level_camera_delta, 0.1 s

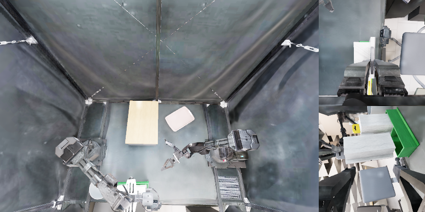R 48 958 44, -83 19 -52, 17 98 9, 61. L -94 873 -88, 23 97 -3, 4 -3 -100, 5. Camera 1135, 2 90 44, 100 -3 0

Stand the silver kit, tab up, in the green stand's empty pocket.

R500500500500500500501 L495507501499501501495
